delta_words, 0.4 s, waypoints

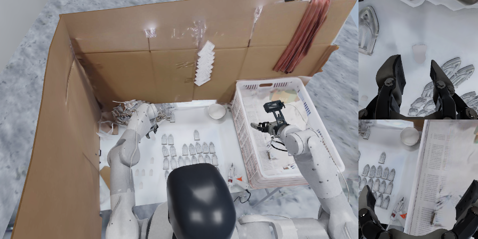R 380 830 545, -21 60 77, 97 2 25, 126. L -189 1173 679, -3 100 6, 88 0 47, 39. Camera 1214, -1 83 56, 100 1 0

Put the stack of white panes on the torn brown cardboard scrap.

L right 8 down 32 near 5 tipaway 0 close 1
